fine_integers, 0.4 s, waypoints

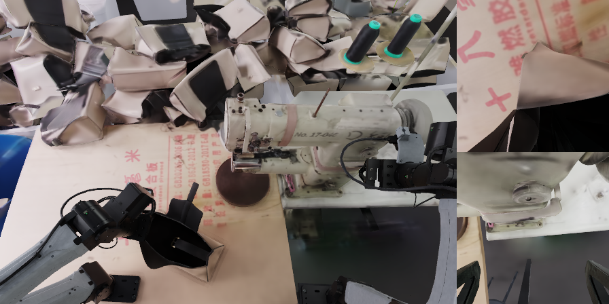R 276 -384 297, 45 0 -89, 0 -100 0, 98. L 162 237 122, 24 -4 -97, -17 -99 0, 32. Camera -1 -2 867, 48 0 -87, 5 -100 3
27606,-38379,29668,30508,-28,7310,9820,16213,23717,12162,30885,-2568,3785,3235

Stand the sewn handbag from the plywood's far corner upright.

27611,-38380,29682,30505,-30,7319,9820,15565,24198,15215,30943,-2342,3870,9817
